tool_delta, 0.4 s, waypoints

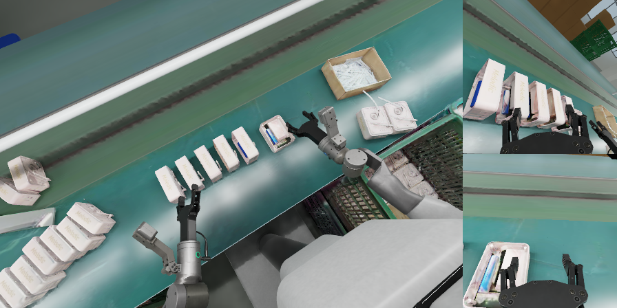R 244 729 363, -49 39 78, 83 -6 55, 72. L -126 631 74, -13 34 93, 60 -72 35, 72. Camera 815, 0 95 30, 100 0 0

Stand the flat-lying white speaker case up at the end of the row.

R479468487492499511500 L500500500500500500501
